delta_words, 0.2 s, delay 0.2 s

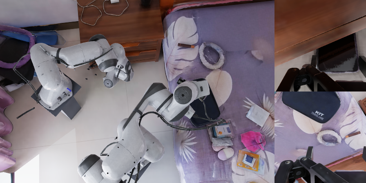R 271 1470 472, 28 88 38, -80 0 60, 89. L -126 2295 881, 20 78 59, 95 0 -32, 78. Camera 2303, 0 96 29, 100 0 0

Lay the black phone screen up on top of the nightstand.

L right 17 up 7 near 15 tipnear 1 ccw 18 close 40
